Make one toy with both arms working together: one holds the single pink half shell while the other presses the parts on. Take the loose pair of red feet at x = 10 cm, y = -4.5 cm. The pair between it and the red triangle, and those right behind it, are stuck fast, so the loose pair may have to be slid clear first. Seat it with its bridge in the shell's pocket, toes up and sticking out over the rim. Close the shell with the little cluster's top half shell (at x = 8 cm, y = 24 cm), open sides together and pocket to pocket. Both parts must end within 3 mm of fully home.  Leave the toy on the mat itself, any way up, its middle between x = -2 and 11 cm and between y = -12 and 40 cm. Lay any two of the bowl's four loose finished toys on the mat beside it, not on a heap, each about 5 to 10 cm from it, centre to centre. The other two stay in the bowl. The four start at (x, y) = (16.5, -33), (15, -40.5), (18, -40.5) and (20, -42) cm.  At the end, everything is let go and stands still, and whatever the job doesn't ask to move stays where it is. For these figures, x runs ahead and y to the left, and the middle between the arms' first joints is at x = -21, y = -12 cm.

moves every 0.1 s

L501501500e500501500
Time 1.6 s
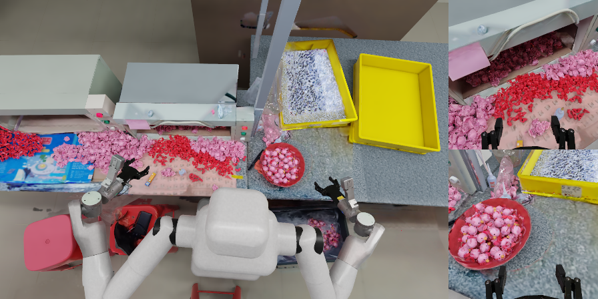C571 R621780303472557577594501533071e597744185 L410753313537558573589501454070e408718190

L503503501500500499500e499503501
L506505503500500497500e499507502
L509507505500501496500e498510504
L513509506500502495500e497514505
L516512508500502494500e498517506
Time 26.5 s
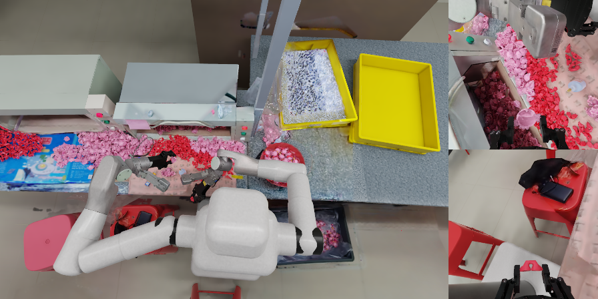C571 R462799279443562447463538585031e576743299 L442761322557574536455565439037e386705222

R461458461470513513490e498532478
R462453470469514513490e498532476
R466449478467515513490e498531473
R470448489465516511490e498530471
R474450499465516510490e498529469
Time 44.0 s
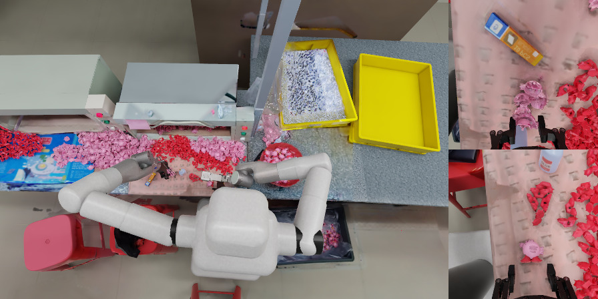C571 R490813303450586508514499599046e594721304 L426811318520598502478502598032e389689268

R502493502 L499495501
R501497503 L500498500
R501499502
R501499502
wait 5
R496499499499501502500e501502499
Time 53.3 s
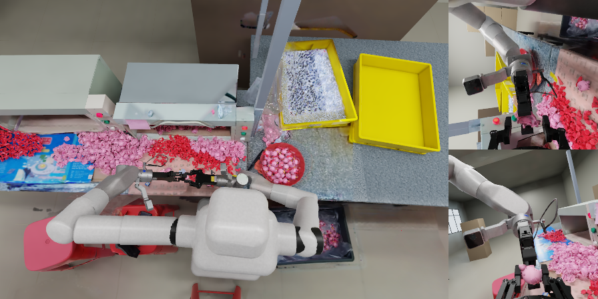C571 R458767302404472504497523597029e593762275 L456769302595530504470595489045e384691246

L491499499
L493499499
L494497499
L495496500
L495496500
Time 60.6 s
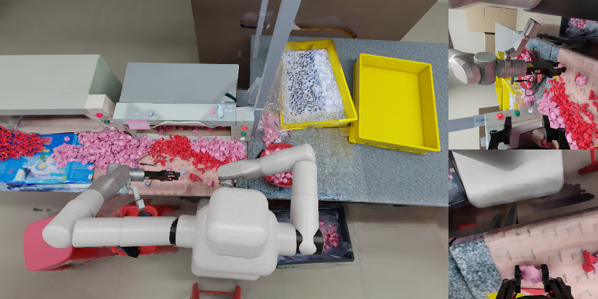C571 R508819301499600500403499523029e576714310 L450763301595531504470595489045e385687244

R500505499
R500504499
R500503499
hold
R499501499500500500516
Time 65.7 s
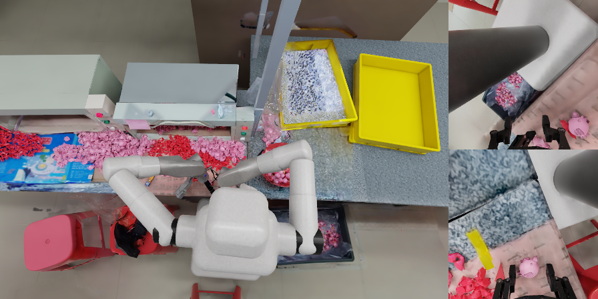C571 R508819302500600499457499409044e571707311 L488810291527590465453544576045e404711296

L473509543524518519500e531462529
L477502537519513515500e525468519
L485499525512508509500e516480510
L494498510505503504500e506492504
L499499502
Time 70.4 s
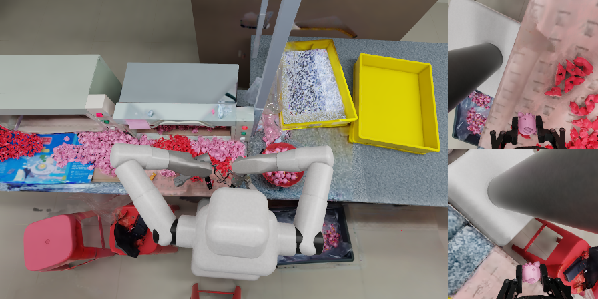C571 R510806283476585454439450439025e593709306 L481810303506599484463517591025e414700303

R493464483471523514490e537500486
R489457494472525515490e537500484
R488450505472526517490e536500482
R489447517474526518490e535500480
R493447528477526518490e532500479
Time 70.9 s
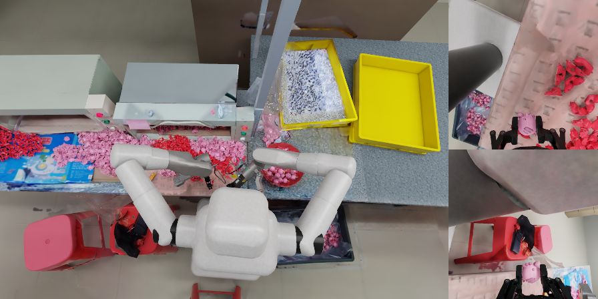C571 R503779283429540442450413502025e610709297 L481810303506599484463517591025e414700303

R498448536480525519490e530499479
R504452540483524518490e526499479
R508458540486521515490e522499481
R511466535489517512490e517499484
R510476527493513510490e512500488
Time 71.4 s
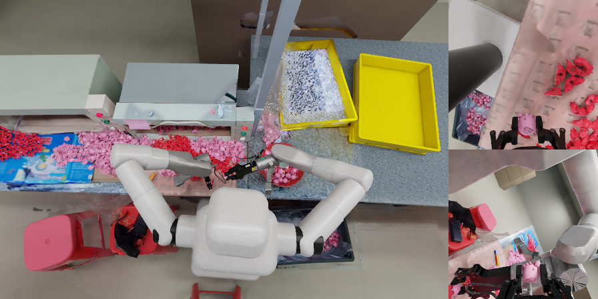C571 R505755302405502468485408537025e621709288 L481810303506599484463517591025e414700303

R507487516496508506490e507500493
R504497506498503501490e503500497
R501500502
hold
hold
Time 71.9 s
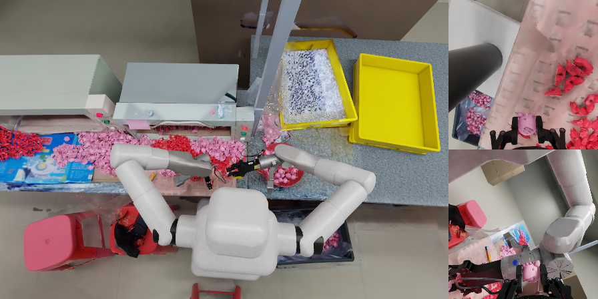C571 R506753304404498472490409540025e622709286 L481810303506599484463517591025e413701303

hold
L501500493497498498490e497502498
L505498476488491494490e488507492
L512492456477483489490e478514483
L521481445469475483490e469520474
L530465447463469477490e464521464
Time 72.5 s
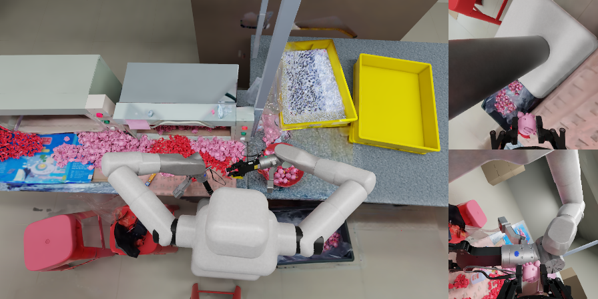C571 R506753304404499472490409540025e622709286 L488803283533582453448557563025e404706295

L536448462461464473490e463521456
L533435487462461470490e465519449
L522429514465459468490e469514444
L506431537470458470490e474508443
L488440550476460473490e481503446
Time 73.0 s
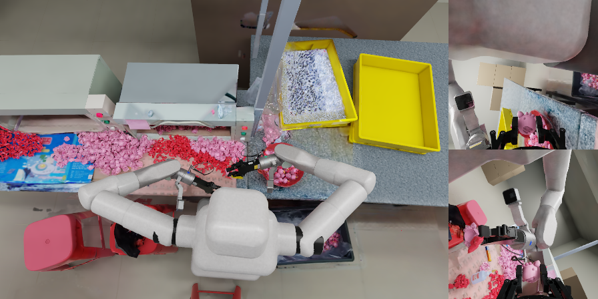C571 R506753304404499472490409540025e622709287 L500766286594512468480596478025e387712270

L475452550482465477490e487499453
L472468541488473483490e492498464
L479484525494484491490e496498479
L491496510497494497490e499499492
L498500503
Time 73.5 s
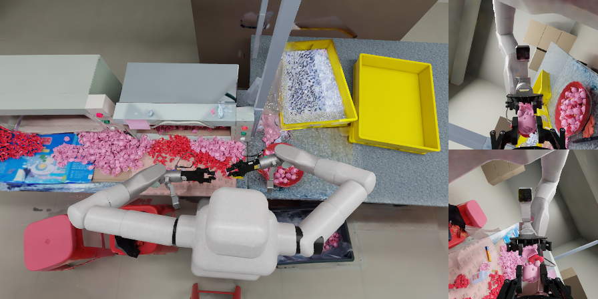C571 R506753304404499472490409540025e622709287 L492753301599489500511592461025e383712257

L499501500
L500502499
hold
hold
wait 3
R491500498e498504501
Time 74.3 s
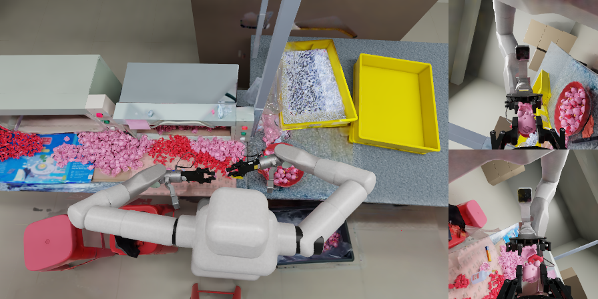C571 R506753304404499473489409540025e622709287 L492753301599488500511591461025e383712257

R476500493499502500490e495510504
R472499490e494511505
R485499491e497506503
R496499497
hold
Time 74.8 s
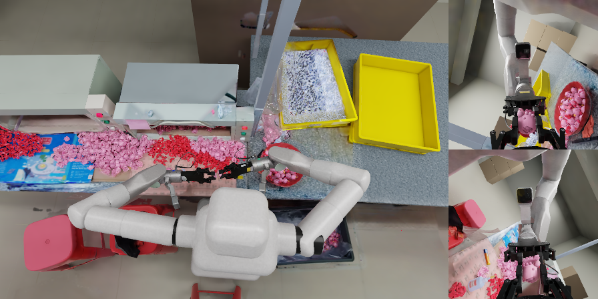C571 R498753302403499474490410541025e620712288 L492753301599488500511591461025e383712257

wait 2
R498499500500501499490
R497499499
R498499499
R498500500
R496499499
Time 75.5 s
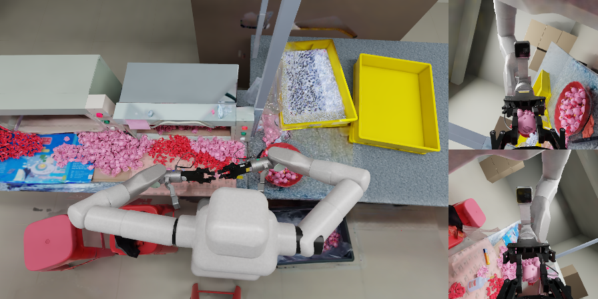C571 R497753302403499475490410542025e620712289 L491753301599488501511591461025e383712257

R497499499
R497499499
R496499499
R495499498
R496499498
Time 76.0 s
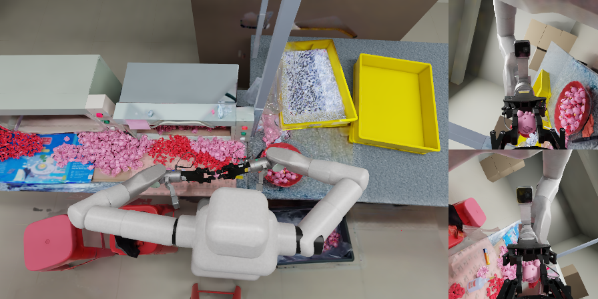C571 R496753302403500475489410541025e620712289 L491754301599489501511591461025e383712257

R497499499
R498499499
R498499499
R498498498
R499498499
R499498499
R499498498
R499498498
R499498499
R499498499
R499498499
R499498499
R499498499
R499498499500500500532
R499498499500500500532
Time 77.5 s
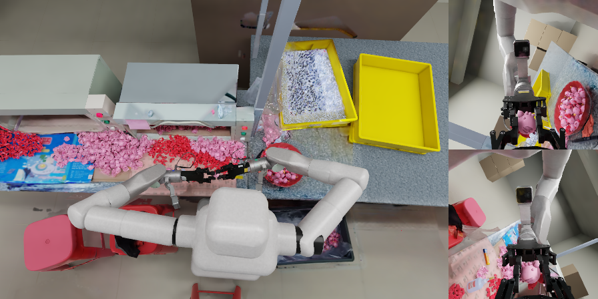C571 R495753302403500475490410542041e619712289 L491754301599489501511591461025e383712257

R499499499500500500523
R500501500500501500506
hold
hold
hold
R505500501
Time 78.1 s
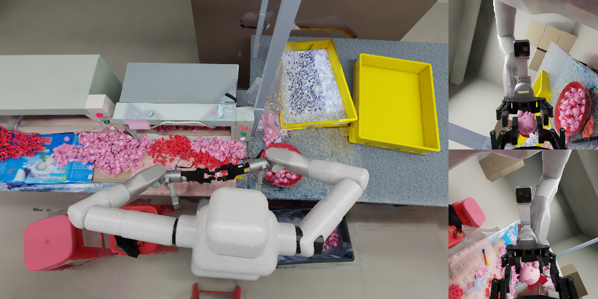C571 R495753302403500476490410541055e620711289 L492753301599488501511591461025e383712257

R510500503
R512500504
R511500505
R509500504
R510497504500500500490
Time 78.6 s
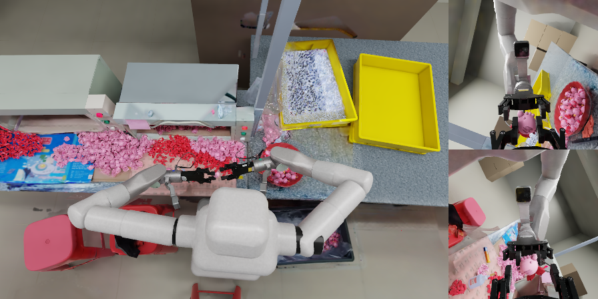C571 R500752302403499475490410542054e622711287 L492753301599488501511591461025e383712257

R511493504500500500490
R511491505500500500493
R511491504
R511491503
R510492503
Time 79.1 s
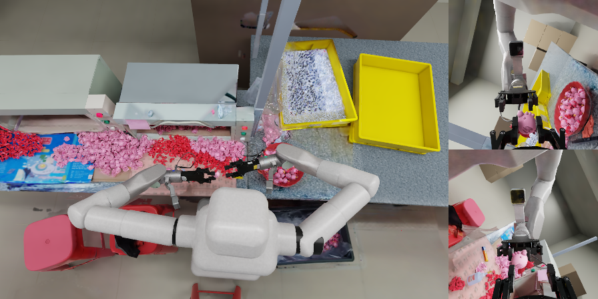C571 R506748304403499475490410542046e625708284 L492753301599488501511591461025e383712257

R506495502
R502499501
hold
hold
R500503500500500498500e501499499
R499509503502501495500e500497500
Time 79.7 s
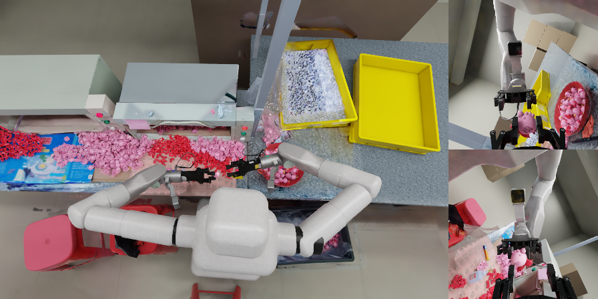C571 R506749305403501475488410541046e625707283 L492753301599488501511591461025e383712257

R498517508504503492500e499495501
R499526513506504487500e499494502
R502534517507505483500e498492502
R506538523507506480500e497491503
R511542527507507477500e497490504
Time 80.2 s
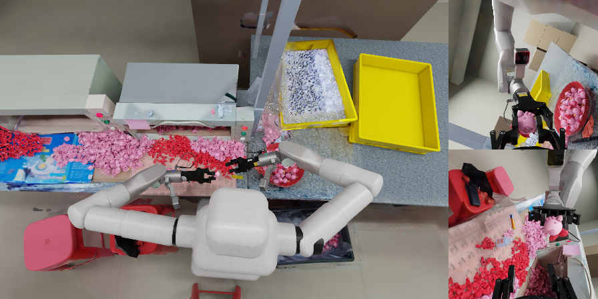C571 R508766314407533486464413535046e625703284 L492753301599488501511591461025e383712257

R518544530507508475500e496488504
R527544532505510473500e496487503
R536542533504511471500e496486503
R544537531502512470500e496486503
R550531527500512470500e496486502
